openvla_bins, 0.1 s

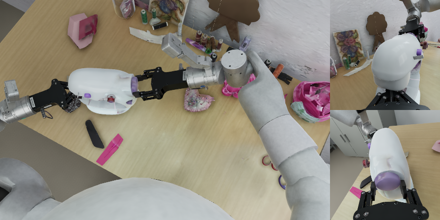R -67 -66 793, -94 13 31, 5 -86 51, 47. L -249 -65 836, 92 -37 12, 39 89 -25, 0. Camera 905, 0 -27 -96

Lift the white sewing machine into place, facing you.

134 134 126 129 129 132 110 135 132 127 128 129 132 0
